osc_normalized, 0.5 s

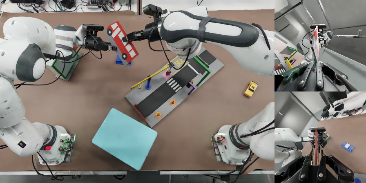R 400 69 420, 15 83 -54, 53 -53 -66, 30. L 390 134 363, -43 -85 31, -56 52 65, 3. Camera -80 21 1045, 34 1 -94, 0 -100 -1

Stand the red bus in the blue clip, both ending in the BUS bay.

[0.003, 0.001, -0.001, 0.000, 0.000, 0.000, 0.29, 0.000, 0.000, 0.000, 0.000, 0.000, 0.000, 0.99]
